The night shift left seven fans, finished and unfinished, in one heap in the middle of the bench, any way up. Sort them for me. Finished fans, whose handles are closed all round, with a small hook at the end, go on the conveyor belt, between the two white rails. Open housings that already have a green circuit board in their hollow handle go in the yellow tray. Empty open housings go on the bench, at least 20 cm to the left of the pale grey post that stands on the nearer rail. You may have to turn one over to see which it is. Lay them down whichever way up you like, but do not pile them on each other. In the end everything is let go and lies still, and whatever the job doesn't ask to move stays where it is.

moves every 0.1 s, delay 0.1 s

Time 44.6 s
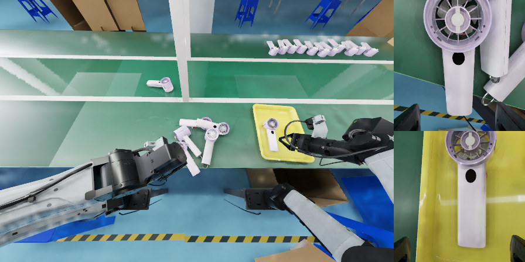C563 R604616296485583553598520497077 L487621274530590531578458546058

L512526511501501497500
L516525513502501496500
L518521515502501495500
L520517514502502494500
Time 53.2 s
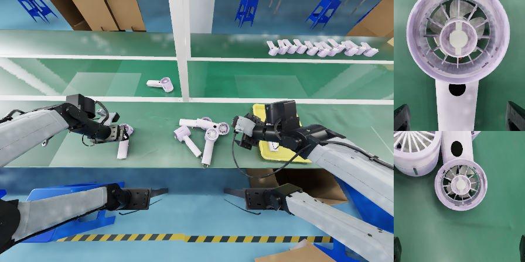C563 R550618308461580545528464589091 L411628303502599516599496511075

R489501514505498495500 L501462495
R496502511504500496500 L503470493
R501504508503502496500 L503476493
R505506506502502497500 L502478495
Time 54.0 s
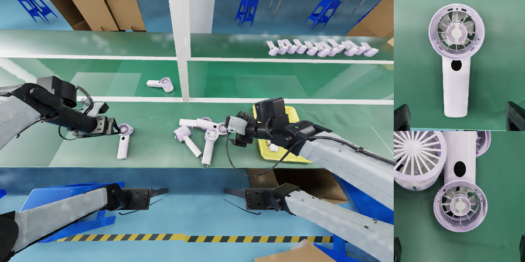C563 R545618310461580545521460589091 L411613302502599516599497511075

R505508503500502497500 L501500498499501498500
R505508503500502497500 L502502499499501498500
R505508503500502497500 L502502500
R504507502500502497500 L502502500
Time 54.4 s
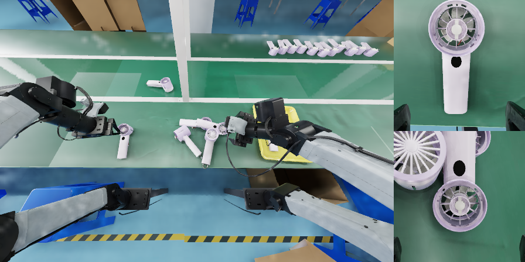C563 R545618310461580546521460589091 L412613302502599515599496511075

R504506501 L501502500
R502504499 L502502500
R501504498 L502502500
R501504498 L502502500
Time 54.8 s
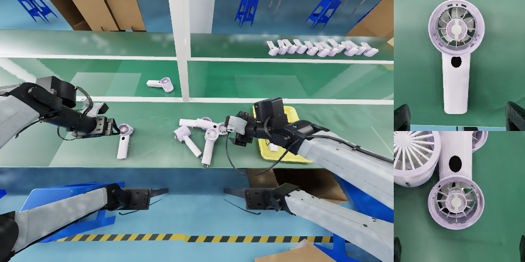C563 R546619311464581547522458588091 L412613302502599515599496511075

R501504498 L501502500
R501504498 L502502500
R501504498 L502502500
R501504498 L502502500
R501504498 L501502500
R500504498 L502502500
R500502499 L502502500
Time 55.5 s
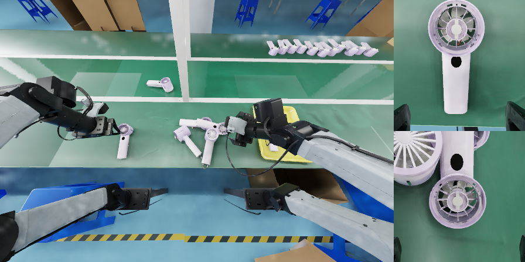C563 R546619311464581546522459589091 L412613302502599515599496510075

L502501500
L501501500
L501501500
R495507504 L502501500
R491514508 L502501500
R487523512500501499500
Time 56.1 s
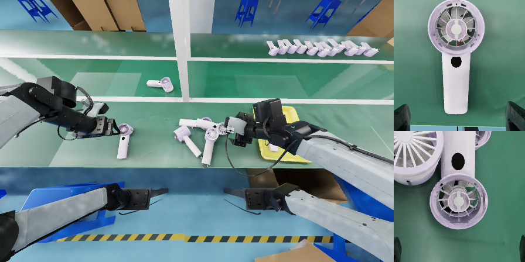C563 R545621311464581546521459589091 L412613302502599515599496510075

R486525516501501498500
R486522518 L502501500
R488518520503502501500
R490513518504502502500
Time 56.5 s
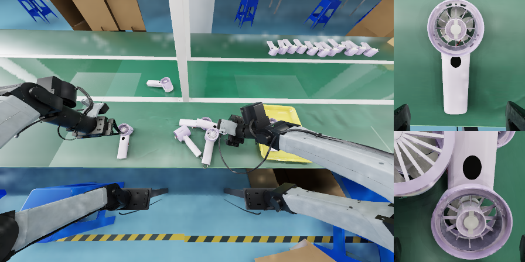C563 R542630314467584543519461590091 L412613302503599515599496510075

R491511516503502502500
R492507512503501502500
R493505510
R495501507
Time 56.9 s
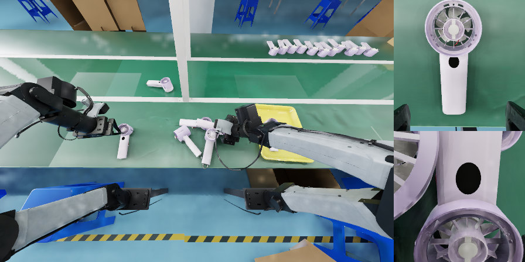C563 R540635318467583545520460589091 L412614302504599515599495510075

R497499505
R498498503501501501460
R498499502500501500460
R499500501500501500460
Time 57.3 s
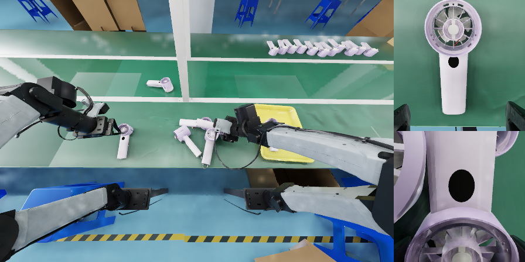C563 R539635320466582547520458588068 L412614302504599515599495510076

R499501499499501500460
R499501499499500500460
R499501499499500500460
R498496499
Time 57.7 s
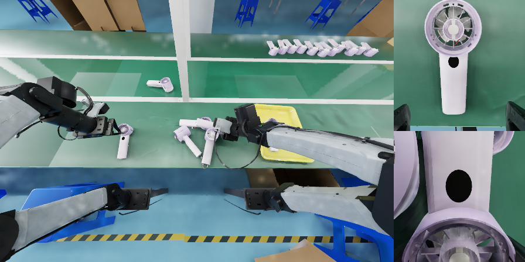C563 R539635320467581548521457588064 L412614302504599515599495510076

R498490500500500501490
R497481502
R496471503502500502490
R498458504503500503490
R499446505505500504490
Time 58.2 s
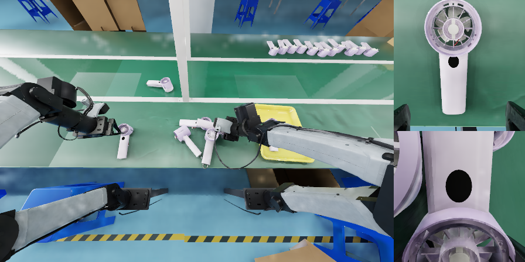C563 R539634319468583546521459589064 L412614302504599515599495510076

R504442505505500504490
R509445503504499503490
R515455499502499502490
R517462497
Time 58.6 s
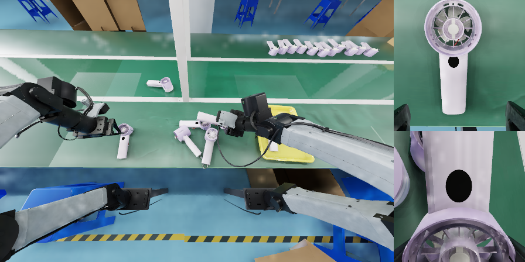C563 R541620320467580550522455587064 L412614302504599515599495510076

R511475496
R503484496499497502490
R498491497499497502490
R497493499499498502490
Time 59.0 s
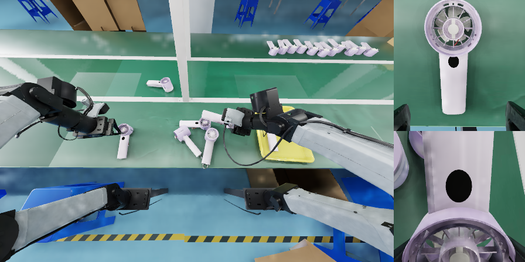C563 R545617319468582548522457588064 L412614302504599515599495510076

R497494501
R497494502
R497494502
R497493502
R497493502
R497493502
R497494502
R497494502
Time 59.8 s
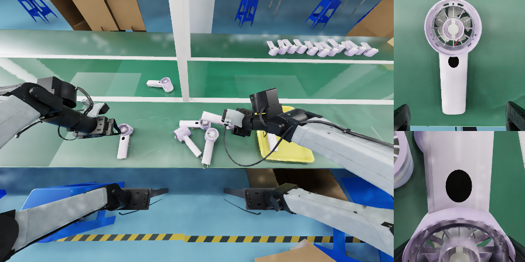C563 R545617318468583546521458588064 L412614302504599515599495510076

R497494502
R498494502
R498494503
R498494503
R498494503
R498494503
R498494503
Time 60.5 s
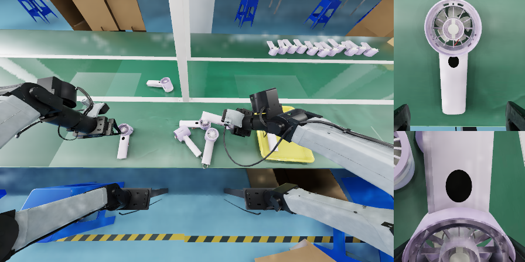C563 R545617318468583546521459589064 L412614302504599515599495510076

R498494503
R498494503
R498494503
R499494503
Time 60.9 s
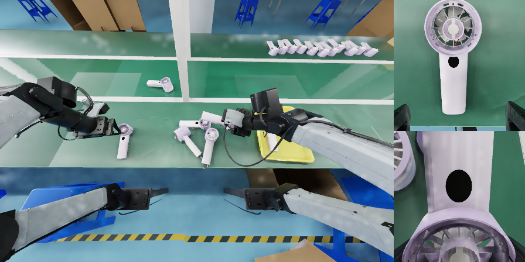C563 R545617318466582546521459589064 L412614302504599515599495510076

R499495503
R499496502
R500497501
R500497501
R508492500
R516487499502501501490
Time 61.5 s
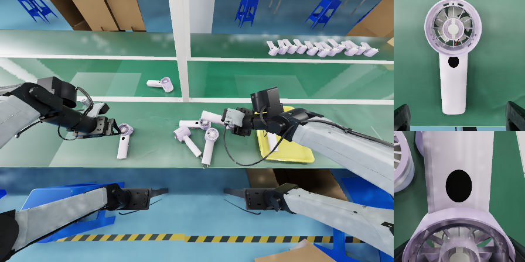C563 R545617318466582546521459589064 L412614302504599515599495510076

R529486497501506501490
R536485493499509501490
R539488491495514502490
R539494489491518502490
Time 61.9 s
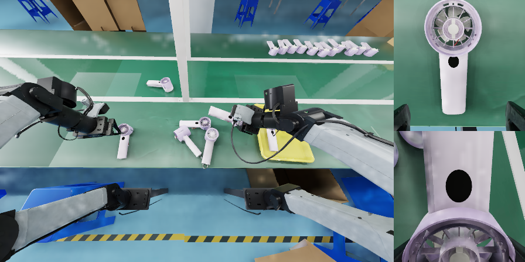C563 R554612319469581550529458586064 L412614302504599515599495510076

R538495489489522503490
R537493490489524503490
R539494490488526503490
R540497489487526503490
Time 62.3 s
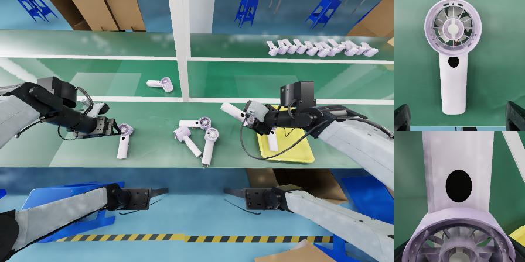C563 R566611318476584549547466581064 L412614302504599515599495510076

R541503487486527502490
R540508486484526501490
R540511486483526501490
R541511486483527501490
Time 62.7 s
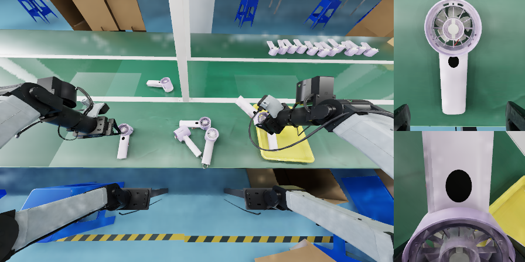C563 R579609317485588545568476569064 L412614302504599515599495510076

R541510486484527501490 L508500503500499499522
R541509485484527501490 L516499506500499499522
R540509485484527502490 L527497511499497499512
R540509484484527502490 L534495516499496499500
